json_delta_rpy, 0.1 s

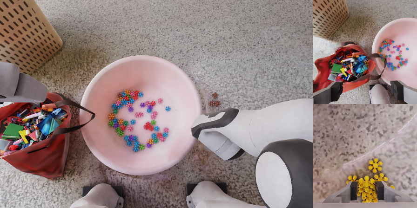R 275 -293 31, -6 6 -100, 70 -71 -8, 27. L 329 341 442, -1 2 -100, -1 -100 -2, 77. Camera 190 -10 871, 27 -1 -96, -2 -100 0

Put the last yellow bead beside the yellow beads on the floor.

{"right": {"position": {"x": 1.1, "y": 0.2, "z": 8.2}, "grip": 0.50}}
